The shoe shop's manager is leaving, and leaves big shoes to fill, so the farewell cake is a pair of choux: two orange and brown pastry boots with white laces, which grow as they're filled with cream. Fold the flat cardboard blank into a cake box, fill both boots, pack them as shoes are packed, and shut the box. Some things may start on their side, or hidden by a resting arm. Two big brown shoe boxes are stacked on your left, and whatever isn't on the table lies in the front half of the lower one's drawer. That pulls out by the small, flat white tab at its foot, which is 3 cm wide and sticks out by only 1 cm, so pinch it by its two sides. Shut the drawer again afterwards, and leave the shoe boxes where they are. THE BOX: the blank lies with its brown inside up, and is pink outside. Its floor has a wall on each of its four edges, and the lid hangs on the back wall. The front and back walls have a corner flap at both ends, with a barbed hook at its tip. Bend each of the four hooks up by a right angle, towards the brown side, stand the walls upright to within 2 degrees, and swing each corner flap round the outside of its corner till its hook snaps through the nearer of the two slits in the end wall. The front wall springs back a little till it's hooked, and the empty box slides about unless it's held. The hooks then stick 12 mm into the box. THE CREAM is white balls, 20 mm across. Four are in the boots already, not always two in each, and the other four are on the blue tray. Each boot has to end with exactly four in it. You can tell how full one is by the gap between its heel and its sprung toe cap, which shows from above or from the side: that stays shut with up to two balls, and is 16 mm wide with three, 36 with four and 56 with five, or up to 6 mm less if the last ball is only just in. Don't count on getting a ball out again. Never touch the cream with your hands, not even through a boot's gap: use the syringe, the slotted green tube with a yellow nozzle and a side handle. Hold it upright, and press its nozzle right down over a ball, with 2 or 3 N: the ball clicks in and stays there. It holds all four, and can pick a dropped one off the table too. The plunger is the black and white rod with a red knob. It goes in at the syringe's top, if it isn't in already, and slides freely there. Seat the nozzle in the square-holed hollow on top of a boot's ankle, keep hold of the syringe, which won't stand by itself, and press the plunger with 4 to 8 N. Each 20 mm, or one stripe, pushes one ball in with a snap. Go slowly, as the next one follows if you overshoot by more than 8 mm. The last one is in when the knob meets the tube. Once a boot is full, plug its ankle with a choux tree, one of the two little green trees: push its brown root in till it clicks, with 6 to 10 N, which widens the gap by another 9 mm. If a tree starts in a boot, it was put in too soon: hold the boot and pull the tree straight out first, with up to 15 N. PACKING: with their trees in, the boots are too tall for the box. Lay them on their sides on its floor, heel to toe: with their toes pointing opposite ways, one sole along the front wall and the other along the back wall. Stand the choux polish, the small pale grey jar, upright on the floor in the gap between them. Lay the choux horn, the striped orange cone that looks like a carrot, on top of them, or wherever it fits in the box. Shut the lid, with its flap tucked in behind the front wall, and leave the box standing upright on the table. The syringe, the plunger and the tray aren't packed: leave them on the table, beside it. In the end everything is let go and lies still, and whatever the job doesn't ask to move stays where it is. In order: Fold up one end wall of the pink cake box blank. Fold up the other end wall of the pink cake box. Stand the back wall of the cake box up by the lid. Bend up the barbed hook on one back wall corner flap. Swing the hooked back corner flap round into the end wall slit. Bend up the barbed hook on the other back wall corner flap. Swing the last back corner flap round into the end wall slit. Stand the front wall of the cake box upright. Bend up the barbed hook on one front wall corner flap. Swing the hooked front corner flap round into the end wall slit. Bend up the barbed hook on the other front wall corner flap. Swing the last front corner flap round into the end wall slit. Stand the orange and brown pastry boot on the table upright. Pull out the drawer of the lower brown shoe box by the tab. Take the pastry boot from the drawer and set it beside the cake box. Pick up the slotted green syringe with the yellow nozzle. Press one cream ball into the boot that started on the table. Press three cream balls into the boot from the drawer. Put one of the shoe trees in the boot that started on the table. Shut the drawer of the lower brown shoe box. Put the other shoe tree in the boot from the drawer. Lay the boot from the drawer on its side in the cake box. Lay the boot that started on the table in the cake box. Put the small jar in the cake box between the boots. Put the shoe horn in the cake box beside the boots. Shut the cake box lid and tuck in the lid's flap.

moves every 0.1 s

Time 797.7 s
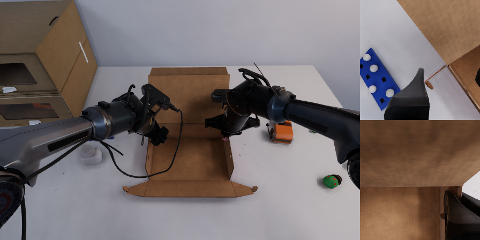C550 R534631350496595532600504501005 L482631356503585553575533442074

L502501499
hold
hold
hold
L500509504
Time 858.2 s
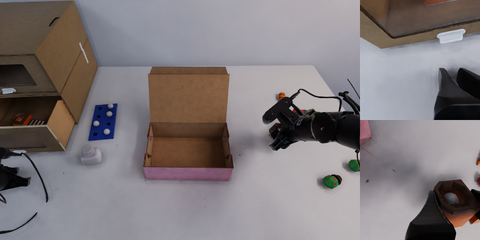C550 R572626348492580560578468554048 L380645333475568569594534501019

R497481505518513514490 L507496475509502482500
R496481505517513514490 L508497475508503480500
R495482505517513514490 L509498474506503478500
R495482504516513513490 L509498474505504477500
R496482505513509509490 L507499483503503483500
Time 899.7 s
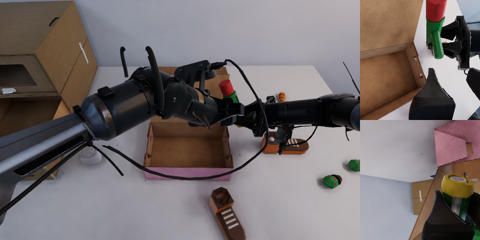C550 R539613352428555542449498414031 L530592337558569543581456462047

R501477501506500501490 L499487516502493495500
R501477501506500501490 L499488516503493495500
R501477501506500501490 L499487516503493495500
R501477501507500501490 L499488514503494496500
R502481501505500501490 L499489512503496497500
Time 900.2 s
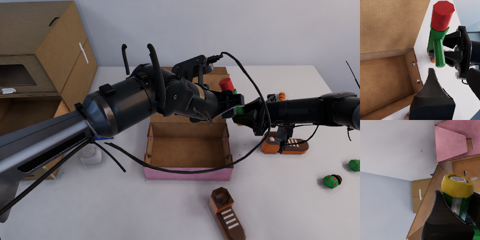C550 R539611351428554543449500414031 L530590340558567547582452468047

R502484502504500501490 L498491509503497498500
R502485502504500501490 L498492508503498499500
R502485502504500501490 L498492508503498499500
R502485502504500501490 L499492507503499499500
R502485502504500501490 L499492507503499499500
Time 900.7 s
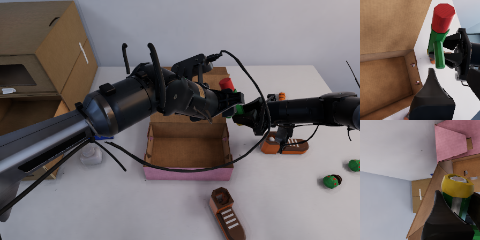C550 R539611351428554543449500414031 L530589341558567547582451469047

R502485502504500501490 L498493507503499499500
R502485502504500501490 L498493507503499499500
R502485502504500501490 L498493507503499499500
R502485502504500501490 L498493507503499499500
R501486501504500501490 L498493506503499499500
R500489501503500501490 L499493506503499499500
R499494500 L499493506503499499500
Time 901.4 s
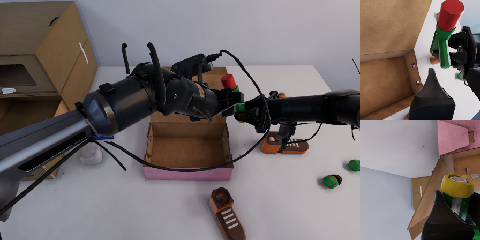C550 R539608352428552545448502415031 L530589341557567548582451469047

R499496500 L499493506503499499500
R499497500 L499493506503499499500
R499497500 L499493506503499499500
R499497500 L499493506
R499497500 L499495504
R499497500 L499497503
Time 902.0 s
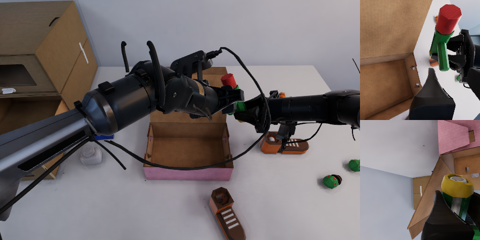C550 R539608352428552545448502415031 L530588342558565549582452468047

R499498500 L499498502
L499498501
L499499501
hold
L499498501
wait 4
L508506507
L514512512499501499500
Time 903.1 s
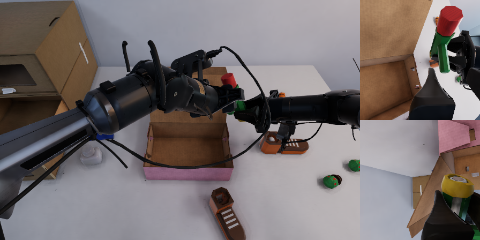C550 R539608352427551546448502415031 L531588344558565550582452468047

L514513512
L513514510
L513511509
L513509508
L511508506499502499500
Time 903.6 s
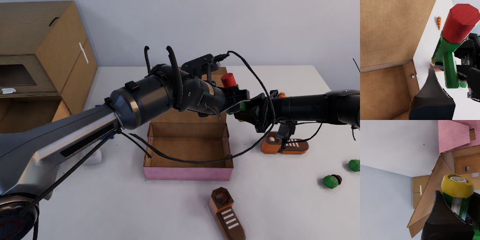C550 R539608352427551546448502415031 L536594348558565549582451469047

L509506504
L508505503
L507505503
L507506503
L507506503
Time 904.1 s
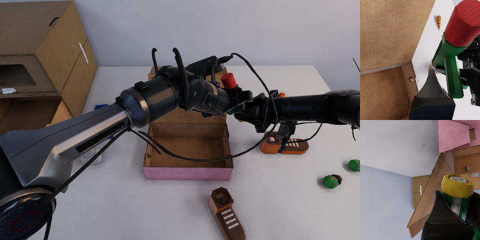C550 R539608352427551546448502415031 L538596350558566548581451468047

L506504502
L505502501
L503501500
L503500499
L503500499
L502500499
L502500499
L502501498
L502501498
L502501499
L502501498
L502501498
L502501498
L502501498
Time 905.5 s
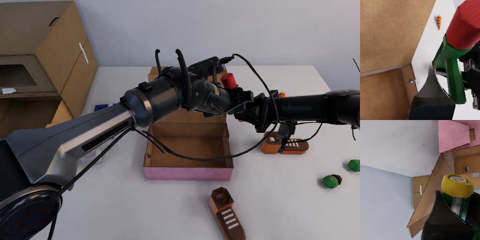C550 R539608352427551546448502415031 L539597351559565548581451468047

L502501498500500500460
L502501498500500500460
R501500500500500500524 L502501498499500500475
R501500500500500500524 L501502498499500500492
R501500500500500500515 L501501498500501501492
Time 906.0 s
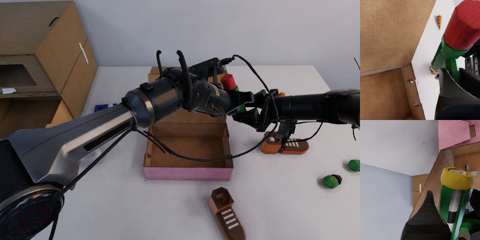C550 R539606352427551546448503414053 L539598351558566548581451468017

R502503500 L501498498500500500492
R502504500 L501498498
R502504500 L501497498
R514497494 L501497498
R525490487 L501497498
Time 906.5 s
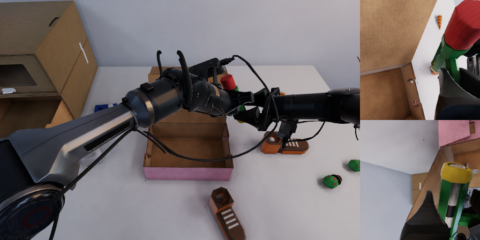C550 R540604351426549546448504414053 L539598351558566548581450469017

R526492486 L501497498
R530496484497503498500 L486496493501498501490
R533498484496506499500 L472494489503496502490
R536497484496508499500 L463492487504494502490
R538495484497512500500 L460486489506493502490
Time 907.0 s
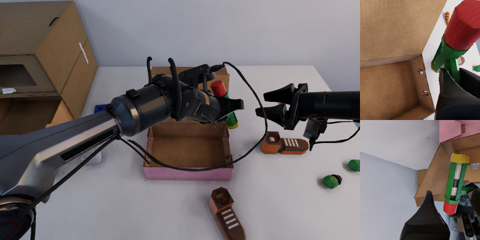C550 R552596346429548552443505418053 L531599347554568550584454472017

R540495484497514500500 L459484491506492501490
R542496484497516501500 L458485491506492501490
R542495485497516502483 L457487491506492501490
R542495485497516502483 L457487491506492502490
R542495486497516502492 L458488491506492502490
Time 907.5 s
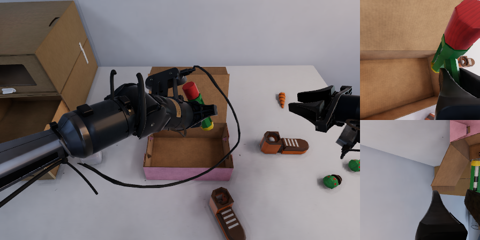C550 R569589341441545567427506432037 L514596342545567559589460478017

R528501489496511501500 L457489490505492502490
R515507493495506501500 L455490490505492502490
R506511496495503501500 L457491491505493503490
R504512497496502500500 L456494493504492504490
R504512497496501500500 L454498495503491505490
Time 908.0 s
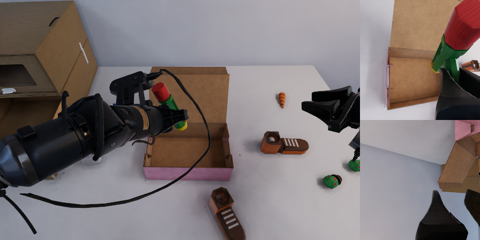C550 R573587339445544571423505437037 L497593339536565567592464485017

R504511497496501500500 L459500496503491505490
R504511497496502500500 L458503500502490506490
R504511498496502500500 L455505503502490507490
R504511498496501500500 L461505503502491506490
R505511498496501500500 L461508507501490507490
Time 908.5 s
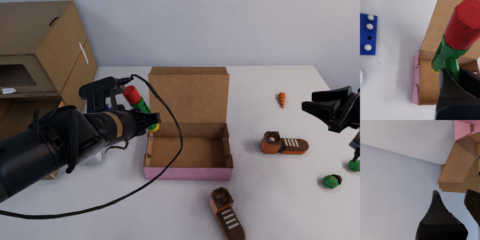C550 R573587339445544571423504437037 L480595340522566572596472496017

R505511498496502500500 L460511510500489508490
R504511498496502500500 L463511510500490507490
R504511498496502499500 L463515514499490508490
R504511498496502500500 L464520517498489510490
R505511498496502500500 L466522518498489510490
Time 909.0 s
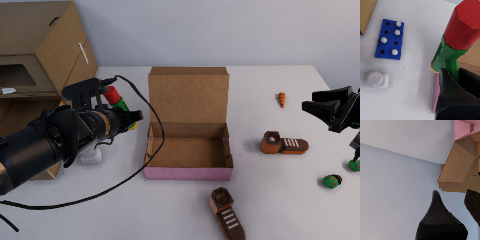C550 R573587339445544571423505437037 L466601346506567574598481510017

R505512499496502500500 L465523520498489510490
R505512499496502500500 L465523521498489510490
R504512498496502500500 L467522520497489510490
R505512498496502500500 L476515515498492507490
R505512499496502499500 L479510513499493506490
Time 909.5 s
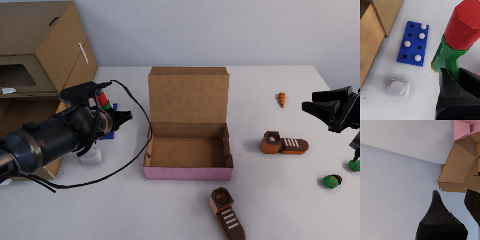C550 R573587339445544571423504437037 L454611354489570571597493523017

R505511499496501499500 L481507512500493505490
R505511499496501500500 L481507512500493506490
R504511499496502500500 L482506510500494505490
R505511499496502500500 L484505508500495505490
R505511499496502500500 L486504507500496504490
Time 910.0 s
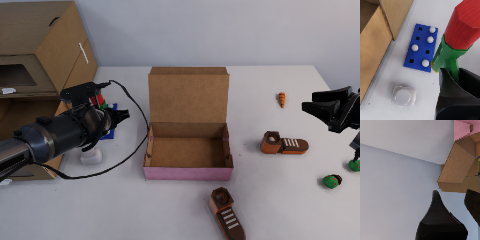C550 R573587339445544571423504437037 L450614358482569570596497528017

R505511499496502500500 L487503507499496504490
R505511499496502500500 L487502506499496504490
R505511499496502500500 L487502506500496504490
R505511499496502500500 L488502505500496504490
R504510499497501500500 L490501503500496503490
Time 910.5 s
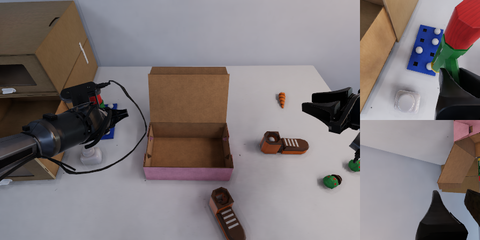C550 R573588338445545570423504437037 L447616360478569569595500531017

R504509500497501499500 L491499502500497502490
R503506501 L492499501500498502490
R503505501 L493498501
R502505501 L494498501
R502504502 L494498501
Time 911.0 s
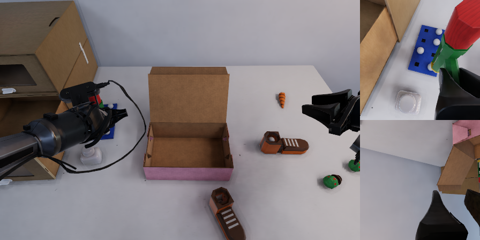C550 R573589338445546570422503437037 L446616360477569568595500532017

R502504502 L494499501
R502504501 L495498501
R502504501 L495499501
R502504501 L496499501
R502504502 L496499500
R502504501 L496499500
R502503501 L495499500
R502503501 L495499500
R502503501 L495499500
R501503501 L496499500
R502503501 L496499500
R501503501 L496499500
R501503501 L497499501
R501503501 L497499501
R501503501 L497499500
R501502501 L497500500
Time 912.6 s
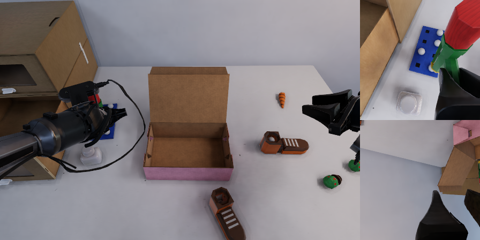C550 R574589338446547570422503437037 L446616360476569568595501532017

R501502501 L497500500
L497500500
L497500500
L497500500
L498500500
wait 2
L497505501
L496509502
L496513502
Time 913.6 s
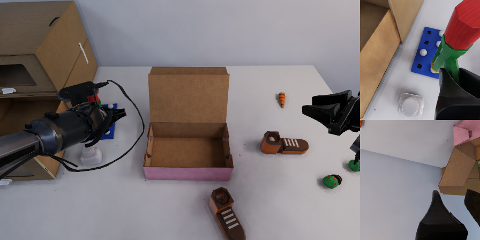C550 R574589338446547570422503437037 L444617361475569568594502533017

L497515501
L499517501
L500517501
L500515500
L500513498
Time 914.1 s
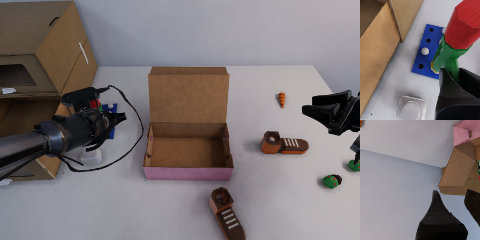C550 R574589338446547570422503437037 L443622362474568568594502533017

L500518495496500500490
L500525492494499500490
L499531489491499500490
L498536485490498500490
L498536485490498500490
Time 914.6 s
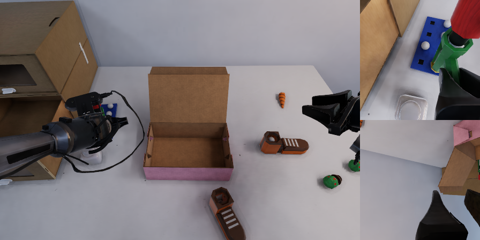C550 R574589338446547570422503437037 L444626362474570566594504533017

L498527487492498499490
L499512492496499499490
L500498497500500499490
L500490498501500499490
L500482498501500499490
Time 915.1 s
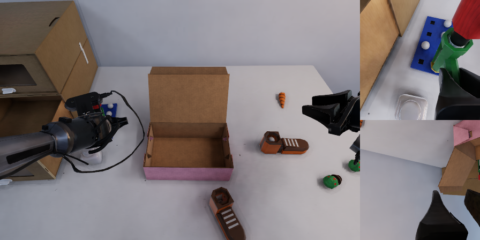C550 R574589338446547570422503437037 L444626361474571566594504533017

L499480500
L497480502502500499490
L495483503
L494484503502499499490
L491486506
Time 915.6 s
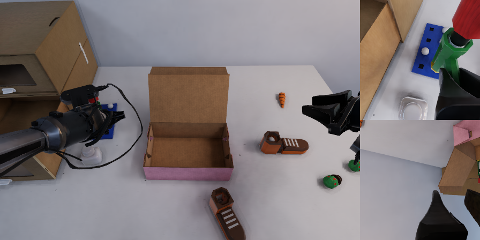C550 R574589338446547570422503437037 L443621363475570567595503532017

L489488508
L487489509
L489491510
L490493510
L493495510
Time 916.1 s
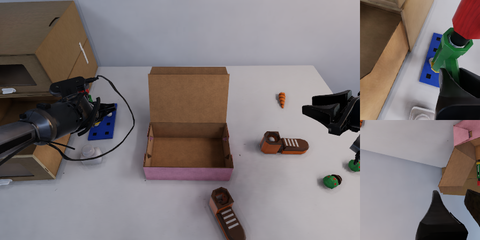C550 R574589338446547570422503437037 L436617366473569567594504534017

L495497508
L497498507
L497498507
L497497507
L497497508
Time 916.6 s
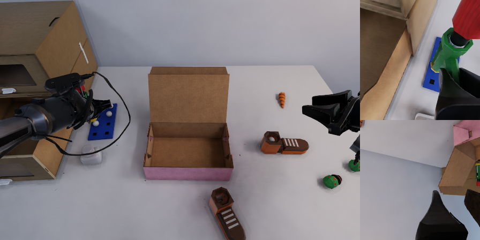C550 R574590338446547570422503437037 L433617369473570566594504534017

L500498506
L502499504
L503499502
L504499502
L504499502
L504499502
L504499502
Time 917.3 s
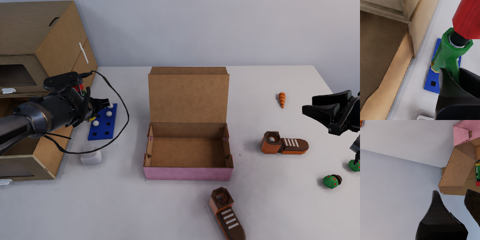C550 R574590338446547570422503437037 L432616369473570566594504534017

L504499502
L503499502
L502499501
hold
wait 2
L500503501
